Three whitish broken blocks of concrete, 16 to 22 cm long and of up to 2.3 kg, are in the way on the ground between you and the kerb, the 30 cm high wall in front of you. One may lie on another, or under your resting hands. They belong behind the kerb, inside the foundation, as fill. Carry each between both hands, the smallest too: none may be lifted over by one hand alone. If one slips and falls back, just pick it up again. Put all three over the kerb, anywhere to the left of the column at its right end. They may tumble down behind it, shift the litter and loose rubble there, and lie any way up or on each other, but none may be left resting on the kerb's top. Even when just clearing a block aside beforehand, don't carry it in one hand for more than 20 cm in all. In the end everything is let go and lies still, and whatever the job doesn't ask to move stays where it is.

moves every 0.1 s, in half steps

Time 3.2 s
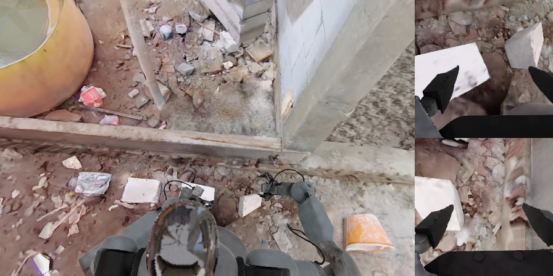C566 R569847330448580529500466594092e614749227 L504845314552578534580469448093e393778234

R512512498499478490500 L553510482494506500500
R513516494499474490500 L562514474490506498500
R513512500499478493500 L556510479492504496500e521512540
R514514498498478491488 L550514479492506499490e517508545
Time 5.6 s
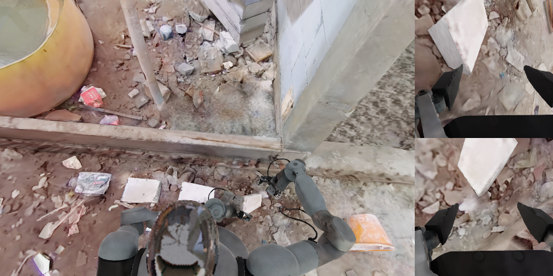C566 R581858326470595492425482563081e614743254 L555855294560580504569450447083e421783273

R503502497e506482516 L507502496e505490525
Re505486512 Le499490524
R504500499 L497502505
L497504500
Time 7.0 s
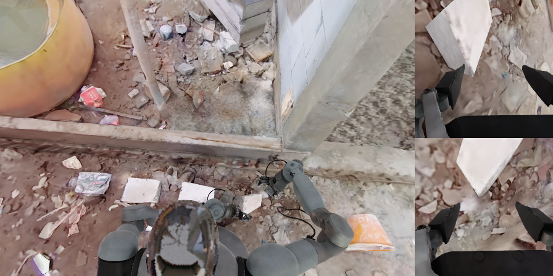C566 R580863326471595491424482562076e613743257 L554861294560580503568450447078e422782275

R489544493498500501495 L488554502498500501495e504490523
R492552496e484512524 L497560503e512492524
R489542491e489502525 L491552508
R493540488 L499550508
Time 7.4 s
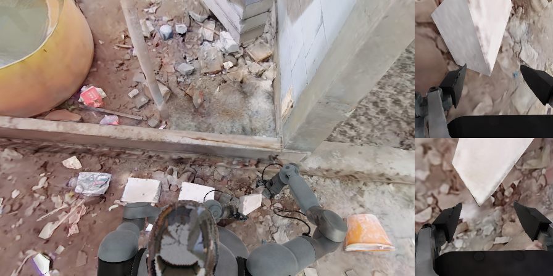C566 R578872325470595491424482562072e611746260 L553872294560580502568450447074e423781278

R491546492 L510558512
R487540488 L502548512
R490528485 L499534514
R491520489e499496511 L509524514
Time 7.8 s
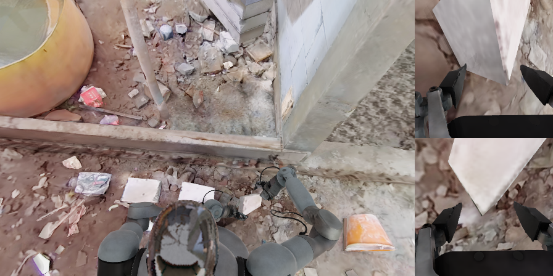C566 R577878323470595492424482563072e609748261 L554880297560580502568450447074e428781278

R487516488498502501494e500490513 L510516512500502500494
R493510488499500498494 L505512512501502502494
R494504492499500498487 L509502514502502499487
R487502488498498501487 L513496512502500499487
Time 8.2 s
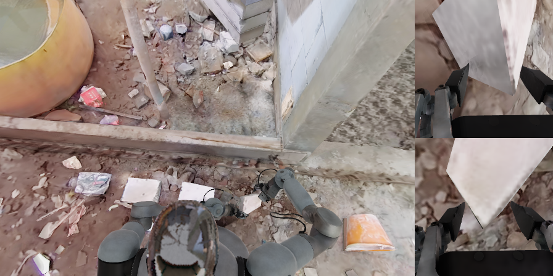C566 R575880322471595491424483563065e609747263 L555882298561580502568450446067e430781279

R488502489498498501487 L512494514502500499487
R490504488498498501487e502488509 L511492517502498499487e509492516
R489502493498500501487e503486513 L514488517503498497494e509492516
R488500495500498503487 L517486517505498496494
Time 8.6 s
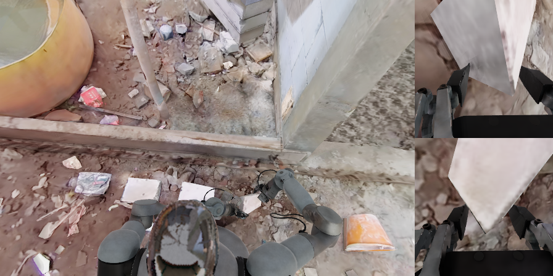C566 R575880321471595491425483563052e609745264 L556882298560580501568450446065e431780281

R486492496500498503494 L515478518505498496494
R486484496500498503494 L514470520503500497504
R482464500500500503494 L511450522
R478448505501500504504 L508432525503500497504
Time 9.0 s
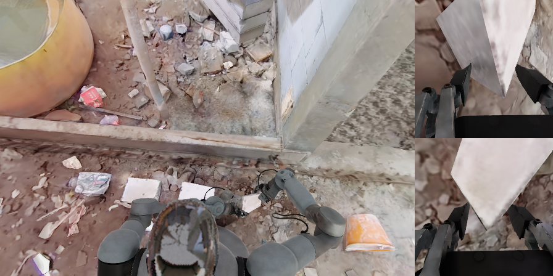C566 R575876320471595491425483564050e611743263 L555878300559580502568451446060e430779282

R471428522506502508500e526456494 L496416532508502501504
R500500500500500500504 L500500500500500500504
R500500500500500500504 L500500500500500500504
R489496491497502503504 L487502498501500504504
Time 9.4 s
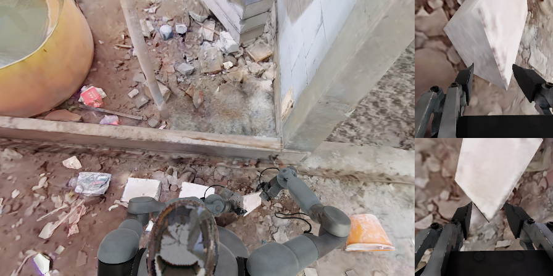C566 R576872322471595493426482565044e613739263 L554875302558582503569453445053e427779283

R480488498501500504504 L502482509502500499504
R487498500 L507490499499500498504
R489498499 L504494499500500500504
R489498499 L506494500500500500504
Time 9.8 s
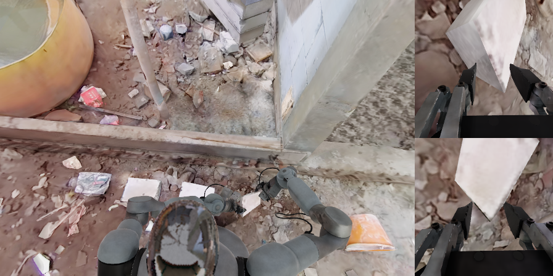C566 R574871322470595493426481565044e614739262 L553873303558582504569454445045e426778284

R489500499 L507494499500502497504
R492500499 L504496499500502497504
R493500498 L498500501500500500504
R493500498 L498500501500500500504
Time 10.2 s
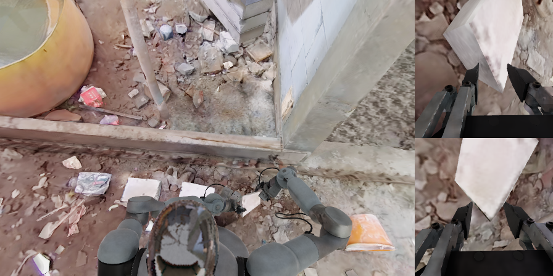C566 R574871322470595493426481565043e614739262 L554873303558581504569453444038e426778284

R493500498 L500500500500500500504
R493500498 L502498499500500500504
R493500498 L502498499500500500504
R494500500 L504498499
